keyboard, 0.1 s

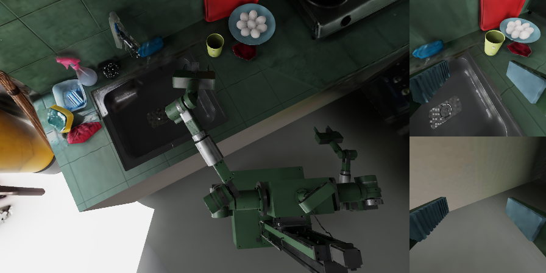R 821 1707 422, -5 66 75, 100 0 7, 86. L -33 951 490, 5 67 74, 100 0 -6, 86. Base. Head 31 6. Camera 1131, 0 98 21, 100 0 0

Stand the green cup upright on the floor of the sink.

L> x1 B 4 0 -0.6
